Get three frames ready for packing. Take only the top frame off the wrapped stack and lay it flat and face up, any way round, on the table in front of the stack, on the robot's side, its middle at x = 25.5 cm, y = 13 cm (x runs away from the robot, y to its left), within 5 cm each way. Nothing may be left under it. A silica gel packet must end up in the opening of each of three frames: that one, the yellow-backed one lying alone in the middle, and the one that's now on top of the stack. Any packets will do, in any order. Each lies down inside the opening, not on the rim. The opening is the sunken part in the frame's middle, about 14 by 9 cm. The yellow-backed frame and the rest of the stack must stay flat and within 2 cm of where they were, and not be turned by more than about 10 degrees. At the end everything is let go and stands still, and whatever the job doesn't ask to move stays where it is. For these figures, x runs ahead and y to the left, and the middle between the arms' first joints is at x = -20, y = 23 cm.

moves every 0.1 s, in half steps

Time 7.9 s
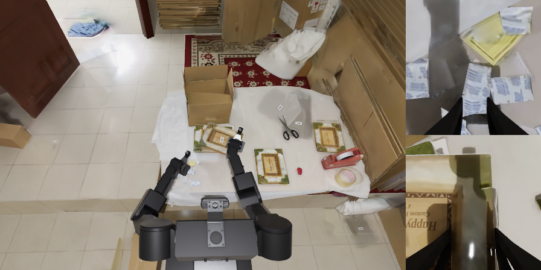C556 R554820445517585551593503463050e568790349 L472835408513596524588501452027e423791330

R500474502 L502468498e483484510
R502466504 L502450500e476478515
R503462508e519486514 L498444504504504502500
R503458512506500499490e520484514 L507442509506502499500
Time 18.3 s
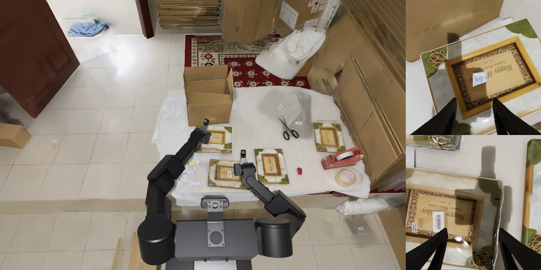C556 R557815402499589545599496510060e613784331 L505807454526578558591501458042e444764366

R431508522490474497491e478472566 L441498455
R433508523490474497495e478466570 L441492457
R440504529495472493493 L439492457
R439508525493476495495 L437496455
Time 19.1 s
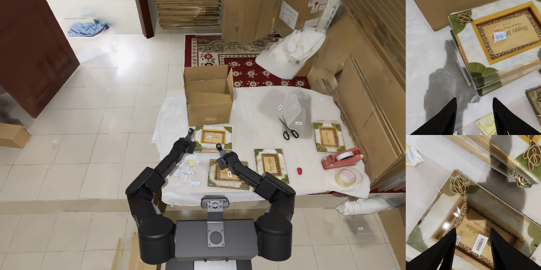C556 R530814411488594533585493552040e601774353 L483806438527577558590501457042e419770351

R441510525491476495500 L437500455
R439510525491476495500 L435502454e446514443
R439510527493476493500e449456555 L433502454498498500500e448510446
R440508529493476493500e447448556 L433504454496498502500
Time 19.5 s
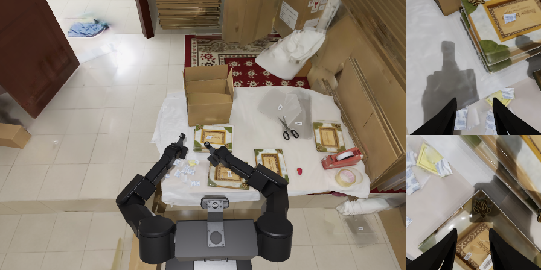C556 R517815415484595525572494570039e591768362 L472807429527578557591500458042e409771342

R444510530493474491500 L433502456494498503500
R444514530493478493500 L432500458493498505500
R445522526493486495500 L435504456491500505500
R445522526493492495500 L433508456489500505500
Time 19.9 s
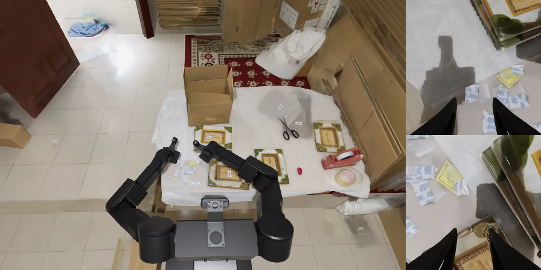C556 R504816420483597519557494582039e579762370 L460808421525582552591500457042e400768335

R445526524493492495500 L430508458491498505500
R443526526494490495500 L430508458491498505500
R453536523494492495500e425470520 L433510456491498505500
R465544522496496496500 L432510458491498505500
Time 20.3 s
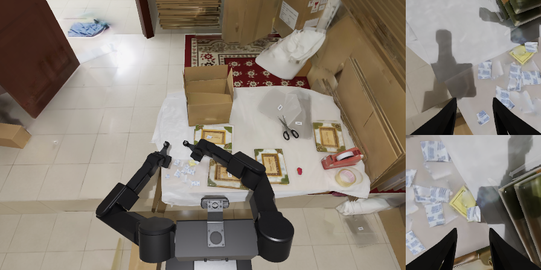C556 R491820422482597514547496588039e565758373 L448810413522586547591499458042e393765327

R492556519499502494500 L433508456489498505500
R507562513498508496500 L430508458491498507500e467484454
R515546506496508496500 L453502474495498506500e480492467
R512528499496506496500 L461504475496498504500
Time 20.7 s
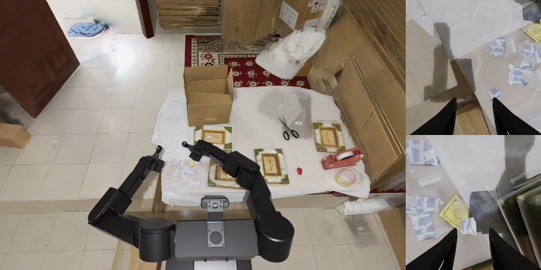C556 R491827426483598515547495588039e559757374 L439812407520589542591499458042e388762321

R503520494 L463502476496500504500
R499518492 L451504472494498503500
R501516492 L464502480
R503518492 L471502487498498504500
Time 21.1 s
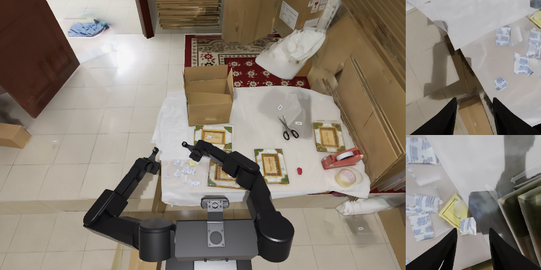C556 R491827425484598515547494588039e559757374 L434812404519590539591499458042e385759318

R501516492 L474504485
R501512494 L472504483498498502500
R498506496 L472504483496498504500
L475500487
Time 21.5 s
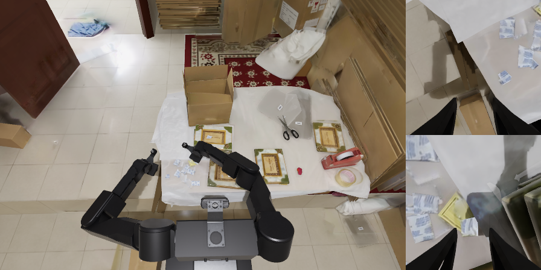C556 R491829425485598514548495588039e558758373 L431813402518591538591500458042e384758316

L477500489
L473500487498498502500
L477502487
L483500492
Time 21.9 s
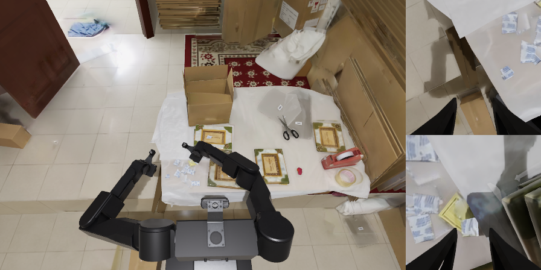C556 R491829425485598514548495588039e558758373 L429813400517591537591500458042e383757315

L487500494
L487500494
L487498494
L490498497
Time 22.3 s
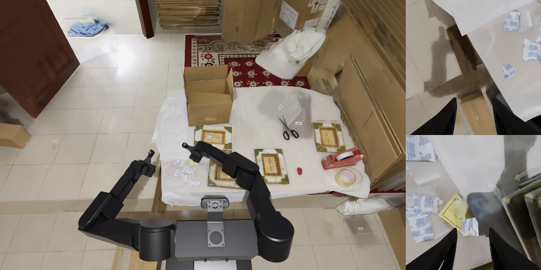C556 R491829425485598514548495588039e558758373 L427813400517592536591500458042e382756314

hold
hold
hold
R501504494491496505500
R499510488483492510500
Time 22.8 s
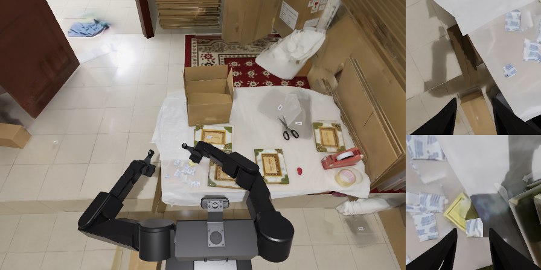C556 R490830423482598509545501589039e558758373 L427813400517592537591500458042e382756314

R506514499489498505500
R507516509
R501512506
R500514502
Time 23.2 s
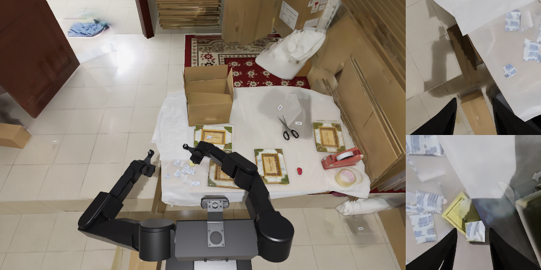C556 R491833423480598506545504589039e556758373 L427813400517592536591500458042e382756314

R502512502
R506512503
R504512502
R504514500
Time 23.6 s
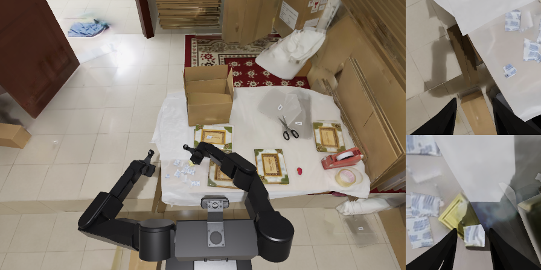C556 R491835423479598506546504589039e555758373 L427813400517592536591500458042e382756314

R502514500
R504514500
R504510500
R506508501
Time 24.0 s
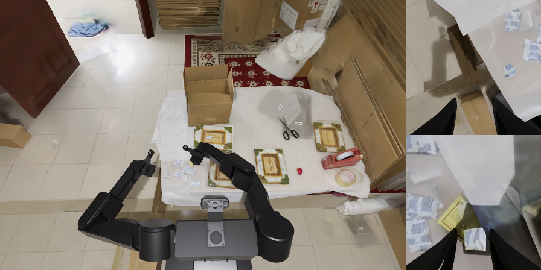C556 R490836423479598506545505589039e554758373 L427813400517592536591500458042e382756314

R504508500
R504508500
R506506501
R504506500
R504508500
R504508500
R506508501
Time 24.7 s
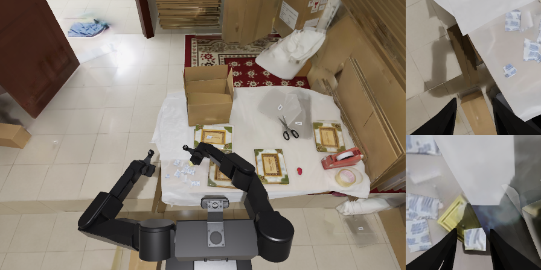C556 R490836423479598505545505589039e553758373 L427813400517592536591500458042e382756314

R504506500
R504506500
R504506500
R504508498
R506508501
R504510498
R506510501
R504510498
R504510498500500498484
R504510498500500498484
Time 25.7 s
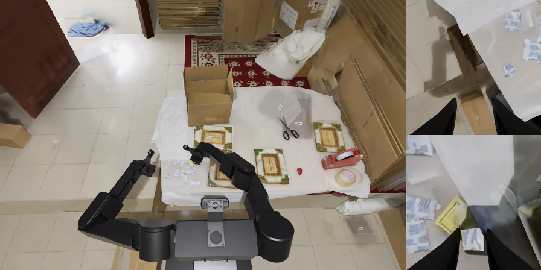C556 R491836424479598506546504589028e553758373 L427813400517592536591500458042e382756314

R504510496498500498492
R503510492
R503510492
R503510494
R501504492
R503498492
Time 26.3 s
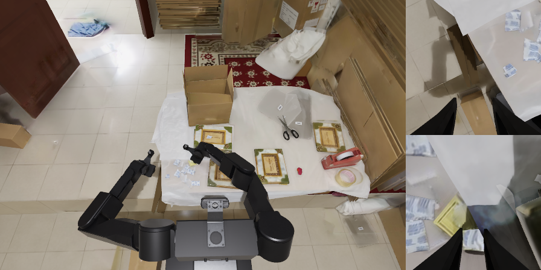C556 R491836424480598506546504589025e553758373 L427813400517592536591500458042e382756314

R501480492
R501462494
R502432502
R507408511
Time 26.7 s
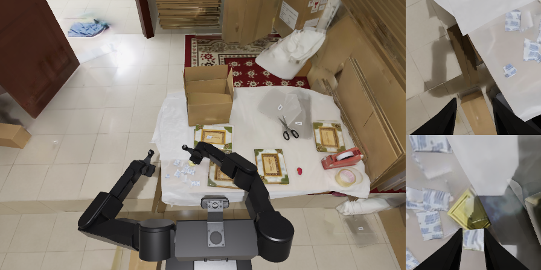C556 R491831420483598502546506589025e556758373 L427813400517592536591500458042e382756314

R504428517506498505500
R497448524509498507500
R500470518506500505500
R504478515
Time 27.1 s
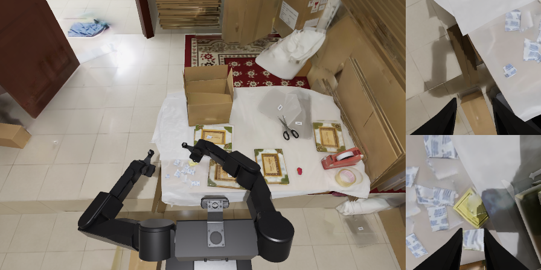C556 R490826421481598503545506589025e560757374 L427813400517592536591500458042e382756314

R506480517
R506480517
R508482515
R505484511
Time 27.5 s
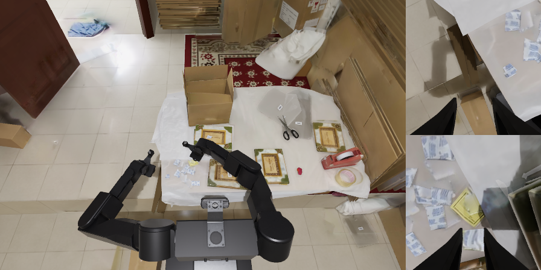C556 R491824422480598505546505589025e560756374 L427813400517592536591500458042e382756314

R501492506
R498496502
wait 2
R523494497
R547488493
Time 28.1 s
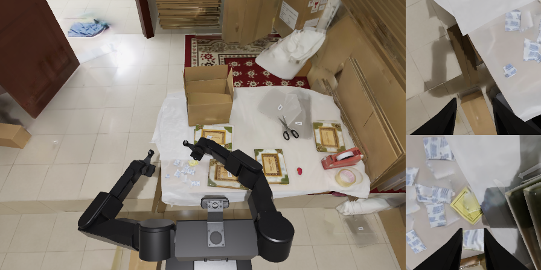C556 R493822422480598505545505589025e564756374 L427813400517592536591500458042e382756314

R571488492502502500500
R578494491
R567498481
R559504475498500500500
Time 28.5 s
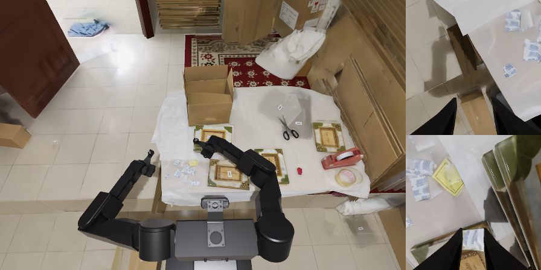C556 R506818424480598508547502588025e577755373 L427813400517592536591500458042e382756314

R561510473
R567514475
R571516480496502500500
R571516480
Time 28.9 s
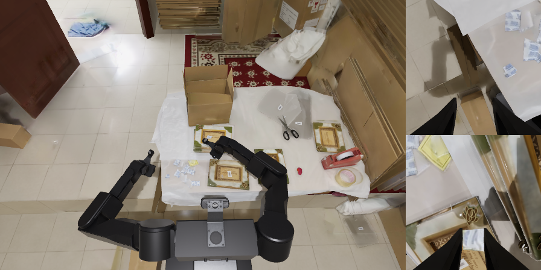C556 R521816422481598509548501588025e591755370 L427813400517592536591500458042e382756314

R569520478496502500500e559496479
R569520478e557494478
R575520480498502496500
R572516484
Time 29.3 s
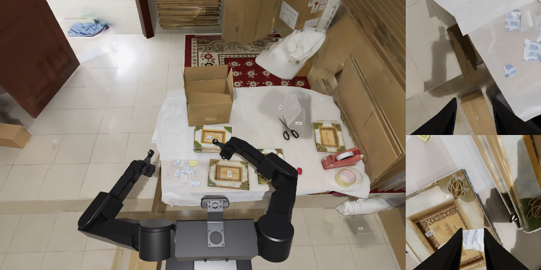C556 R535816421481598510550501586025e602753366 L427813400517592536591500458042e382756314

R571518482
R571520480496502498500
R573522480496504498500
R571520478
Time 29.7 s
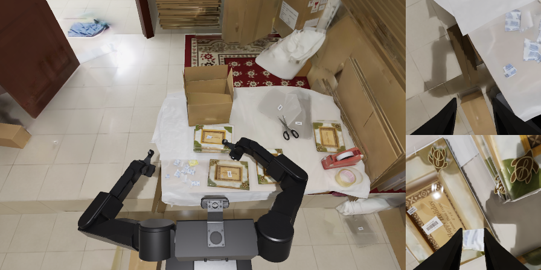C556 R549816420482598511551500586025e611750361 L427813400517592536591500458042e382756314

R571520480496504500500
R573520482
R573520480
R575522480496504500500
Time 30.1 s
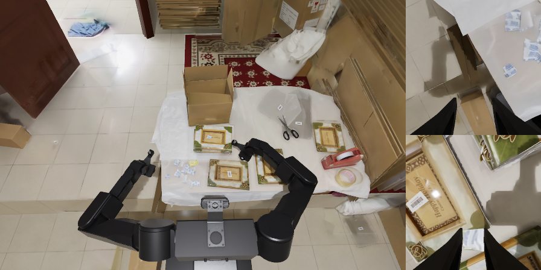C556 R562816419481598512551500586025e619748356 L427813400517592536591500458042e383757314

R576522483496506498500 L518508500496486502500
R578522483494506497500 L536514500492472503500
R578522485496506498500 L572518500492474499500
R584522485496508498500 L591518498493476495500
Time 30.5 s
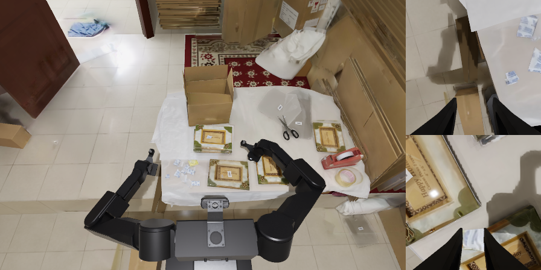C556 R575815418481597512552499585025e625745351 L430815400506594534598501481042e387762318

R586524484494508497500 L581518497492474497500
R586528486494508497500 L574514500492472499500
R586532488496506498500 L574516502492472499500
R586534488496506496500 L576512509494472499500
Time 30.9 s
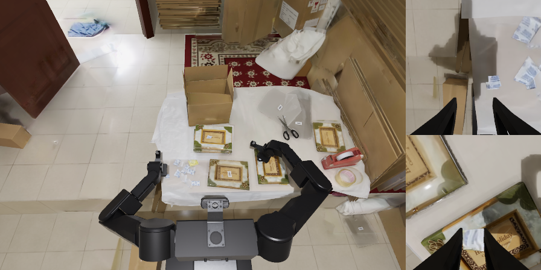C556 R587816418481597513553499585025e629743348 L439820398498596527600502503042e395771324

R562530487494508495500e510512481 L551504510498486498500e529498550
R554530486494506495500e508514485 L539512511498494498500e515486542
R544532487 L509514509497490506500
R554534486494504497500 L509520509500490504500
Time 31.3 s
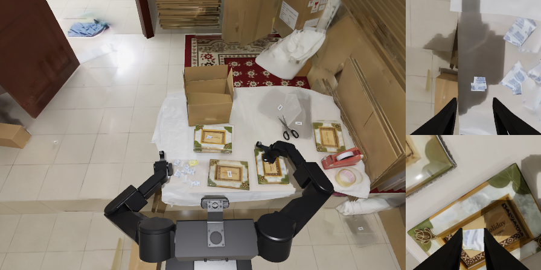C556 R595818418481597513554499584025e631743346 L446822398496597524599501514042e400772331

R546528487494506497500 L519516506500494502500
R542526487494506495500 L522516504e511494523
R536526488496504498500 L514518504e506488521
R534526488 L503512506500500504500
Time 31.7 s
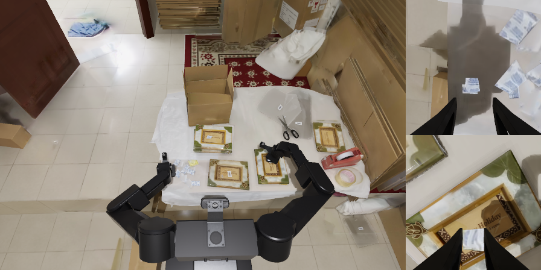C556 R601819418481597513555499584025e631743346 L449827398495597523599501516042e402772334

R536526486494504497500 L497510508
R534526486494502495500 L503510508
R532524488494504495500 L506510505
R528522487 L510512503500498498500
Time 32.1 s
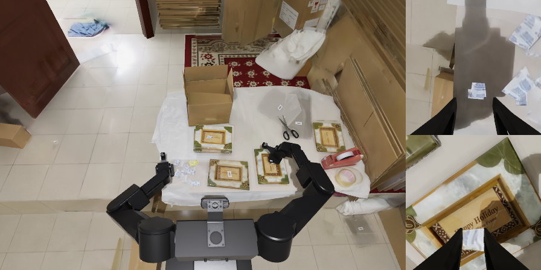C556 R605821418482597513555499583025e631743345 L447828399493597523598503518042e402772334

R523520489 L512510503e504492515
R519518488 L514510500e504492515
R515516490 L506500505
R513516489 L503492512
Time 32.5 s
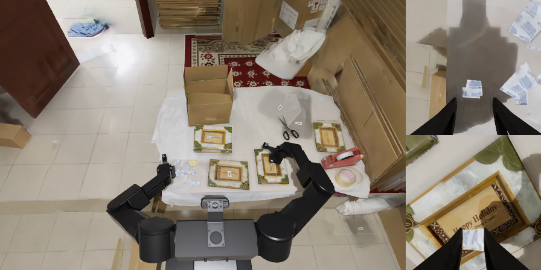C556 R606821418482597513556500583025e631743345 L449831397495598521598501518042e403771335

R513518489 L503492512
R512518487 L503492510
R507514489 L503494508
R505514489 L502498504
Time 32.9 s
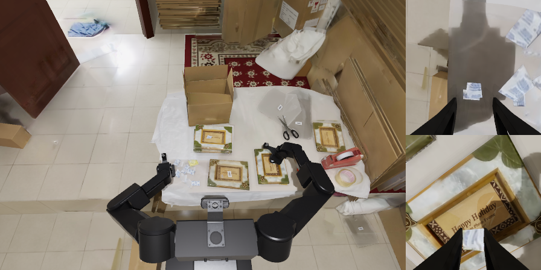C556 R607822417482598512556500583025e631743345 L448830399495597523598501519042e403771335

R505512491
R505508493
R502502498
R502500500
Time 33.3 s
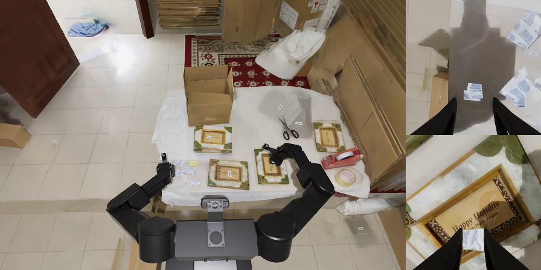C556 R607823417483598511556500583025e631743345 L448830399494597523598501519042e403771335

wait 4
R500524500
R500546500
R496552496 L498504502
R480544498 L496510504
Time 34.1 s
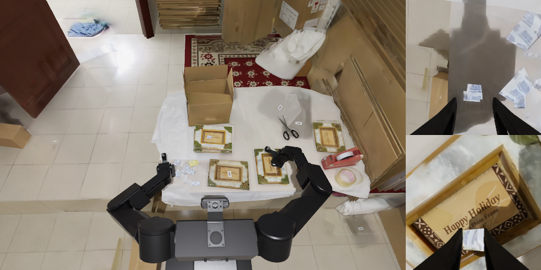C556 R610830416484598512557499582025e630745346 L448830399494597523598502519042e403771335

R477520505500496502516 L496516502
R483508504500498502516 L500518496
R486504502500498502510 L503520492
R485502504 L503520492
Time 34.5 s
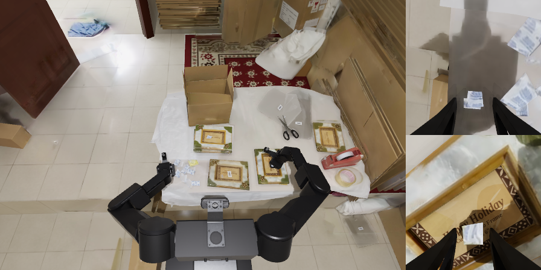C556 R610832416484598511557500583040e629746347 L448831401493597525598502518042e403772335

R485478504 L501522488e502504498
R485454504 L499522488
R483436510506498505500 L499518490
R490430513508498503500 L497516490
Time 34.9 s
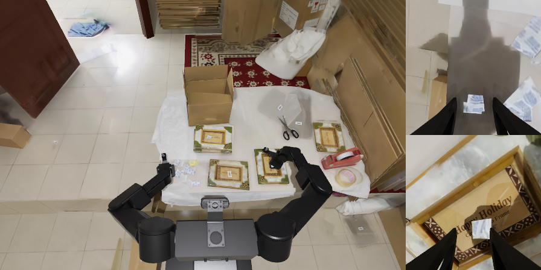C556 R609828413484599507556503583040e630745345 L447833401493597525598502519042e404772335

R496430520508498503500 L501516488
R489444523508498503500 L504516486
R487452523508498503500 L504516486
R486456517507498505500 L506516487
